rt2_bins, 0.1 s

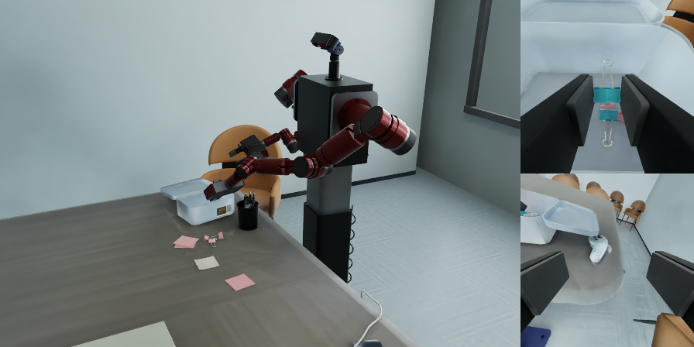R 284 -429 139, 92 0 -38, 11 -96 27, 78. L 463 -160 72, 24 -74 -63, -95 -31 0, 23. Camera 939 1740 890, -32 -88 -34, -94 34 0

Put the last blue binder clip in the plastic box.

0 128 128 128 128 128 128 2 128 128 123 128 128 128 255
